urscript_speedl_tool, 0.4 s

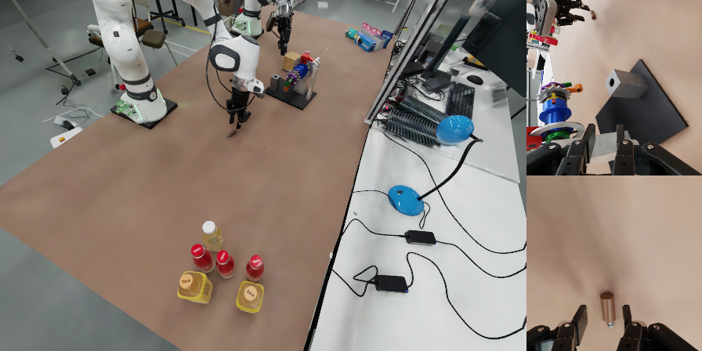R -88 712 773, -18 97 -19, 72 0 -69, 43. L 151 601 1246, 0 57 -82, -24 80 55, 27. Camera 767, 5 83 56, 100 -6 0

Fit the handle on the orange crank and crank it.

speedl(in_tool([-0.001, -0.002, 0.041, 0.00, 0.00, -0.02]), a=5) # right
rq_move(133) # right
speedl(in_tool([0.000, 0.000, 0.000, 0.00, 0.00, 0.00]), a=5) # left
rq_move(181) # left
